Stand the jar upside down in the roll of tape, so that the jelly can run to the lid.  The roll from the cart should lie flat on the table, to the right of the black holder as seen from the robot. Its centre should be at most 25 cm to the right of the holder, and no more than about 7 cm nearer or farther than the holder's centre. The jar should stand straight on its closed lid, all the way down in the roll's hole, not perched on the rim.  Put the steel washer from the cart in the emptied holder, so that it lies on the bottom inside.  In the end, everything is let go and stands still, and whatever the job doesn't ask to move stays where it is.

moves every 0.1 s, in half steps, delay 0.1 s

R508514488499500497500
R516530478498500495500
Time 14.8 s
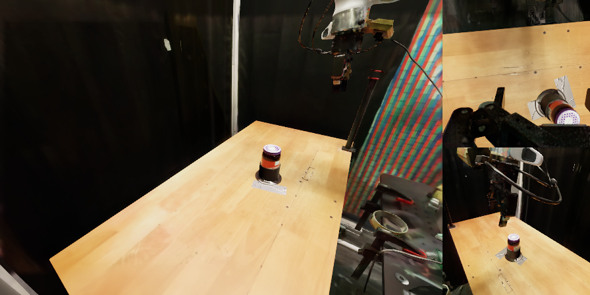C530 R592543397505598481434489425089e671452325

R535560455497498490490
R549584437496498488490
R562606418496498486484
R574618409497498484493
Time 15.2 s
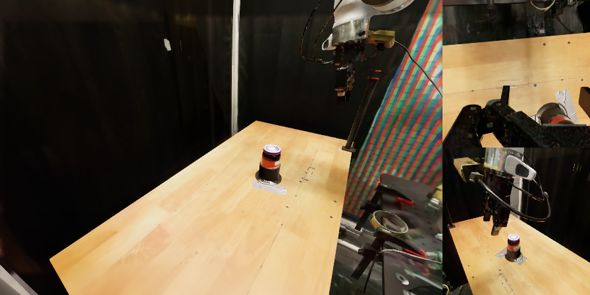C530 R596551391510597477435489425078e671452325

R580622403500498483486
R583622400500498483492
R581620399500498483486
R581620401500496483492
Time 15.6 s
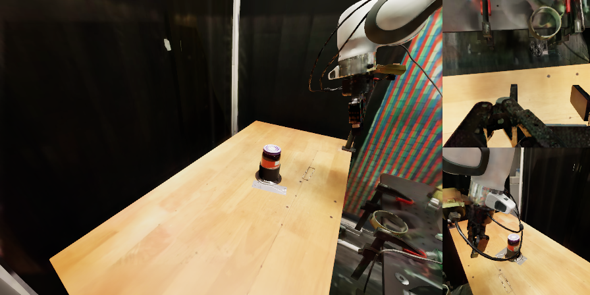C530 R607570377520594473435492424062e672452323

R580620403501496484486
R581620405501496484492
R575614412501496484488
R568606420500498483494
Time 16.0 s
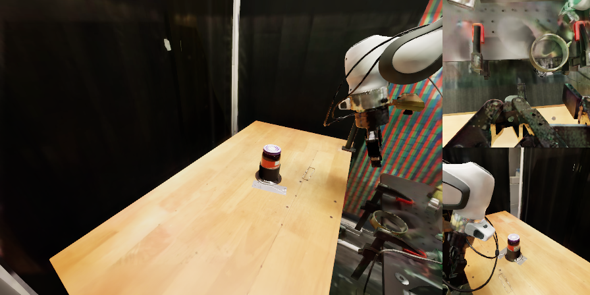C530 R618588362529591471437495423047e671452323

R552582442500498487493
R535562459501500490500
R520540477502500494500
R512524485
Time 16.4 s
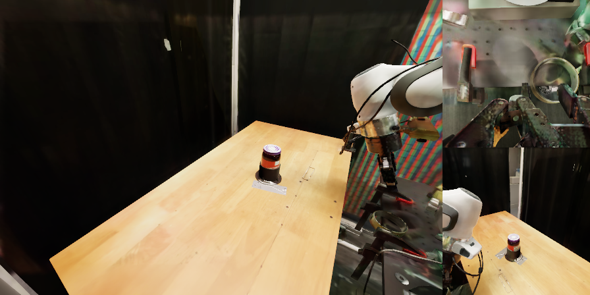C530 R626601352535588469438498421039e667452325

R504514493
R501506496
hold
hold
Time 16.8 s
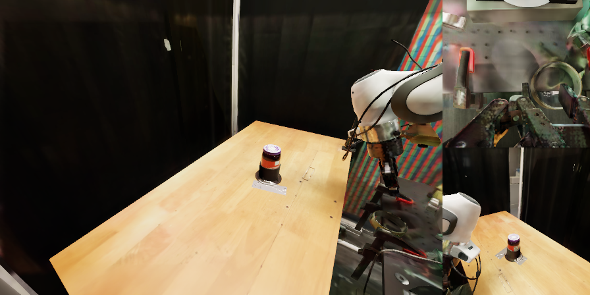C530 R627603351536588469438498421039e665452326

hold
hold
hold
hold
hold
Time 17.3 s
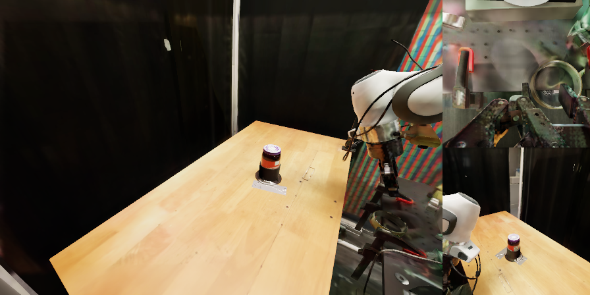C530 R627603351536588470438499422039e665452326

hold
hold
hold
R500520500501490498500
R497544497501482498500
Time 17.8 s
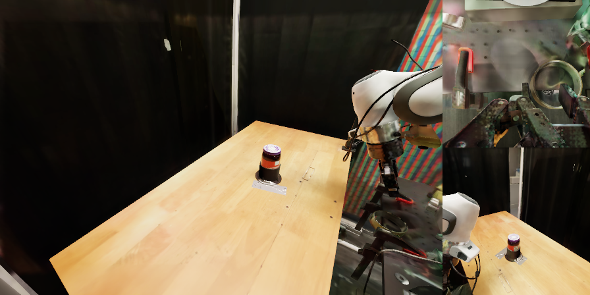C530 R627603351536588471438499422039e665452327

R496574492501474498500
R498598489497468497500
R505596487495474496500
R509586486493482496500
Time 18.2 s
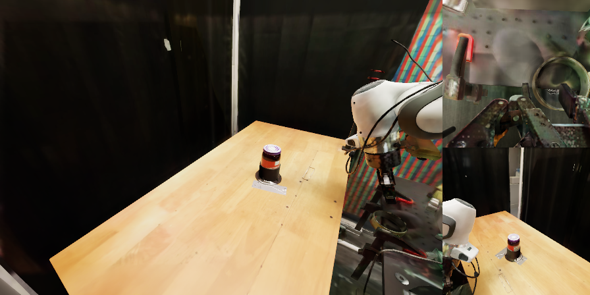C530 R627611350538590478447501415039e659453330

R509558492493490496500
R505536498494494498500
R499518502494496498500
R496508505
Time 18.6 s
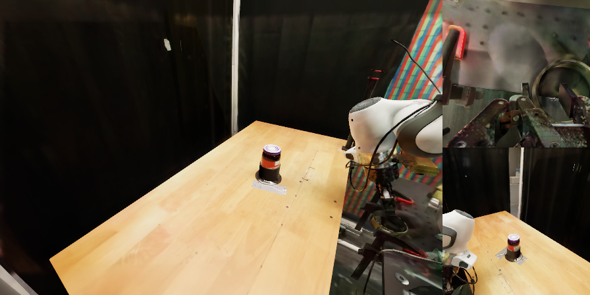C530 R628619348540589478451501413039e649456336

R496506505
R496506505
R496506505
R496506505
R496506505
R498506506
R499506504
R499506504
R499506504
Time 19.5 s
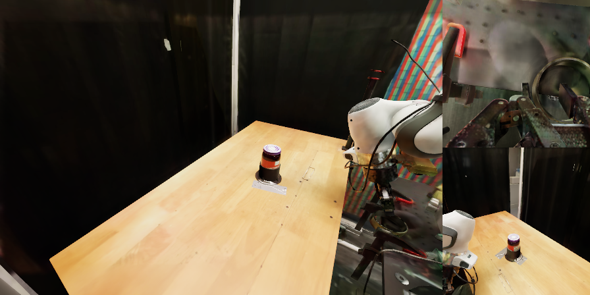C530 R628620349540589478451501413039e649456336

R499506504
R501506503
R501504503
R501504503
R501504503
R501504503
R501504503
R501504503
R501504503
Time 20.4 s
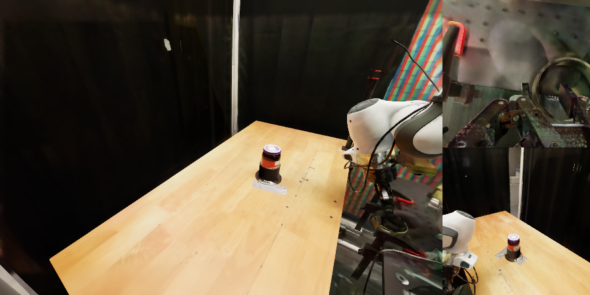C530 R628620349541589478452500412039e648456337

hold
hold
hold
R501496503
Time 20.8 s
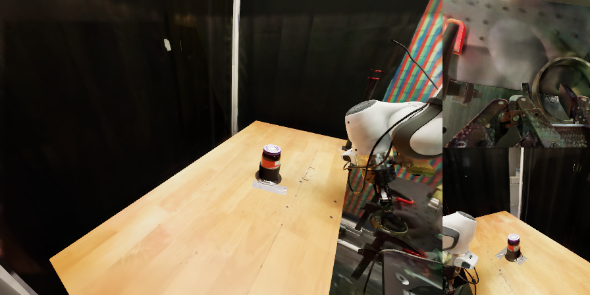C530 R627621349541588478453500412039e647457337

R501496503
R502496501
R503496499
R503496499
R503496499
R505508498
R508518496
R508528494
R508538494
R505540498
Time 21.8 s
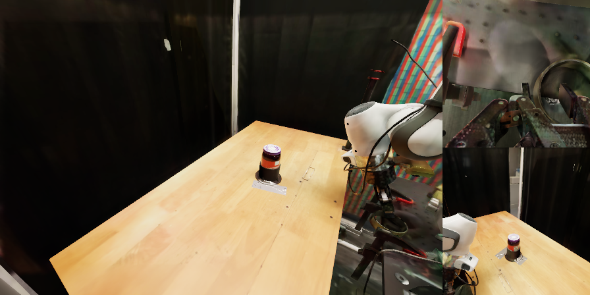C530 R629623348542588477452499412039e645458339

R503538499
R500528500503500503461
R497520503503500503461
R497512503503500503464
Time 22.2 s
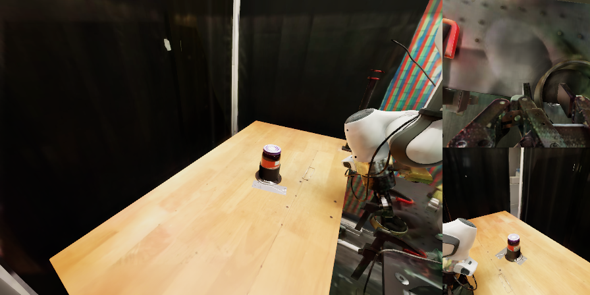C530 R630626347542587476452499412031e641460341

R496508505503500503475
R496506505503500503485
R496506505503500503495
R496506505503498503495
